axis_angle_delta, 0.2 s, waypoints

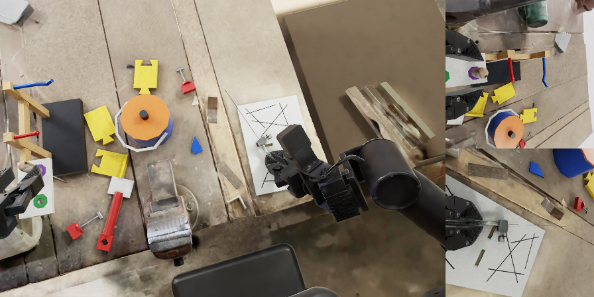R 364 -150 26, 50 20 -84, 37 -93 0, 8. L 423 343 212, 62 -14 -77, -21 -98 1, 44. Camera 206 16 890, 24 -6 -97, -26 -97 0

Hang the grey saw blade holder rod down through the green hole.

right rotation: -0.97 -0.02 0.22 0.4; gripper: 0.0
left position: -1.7 -0.6 2.9; rotation: 0.41 -0.76 -0.51 0.8; gripper: 6.0
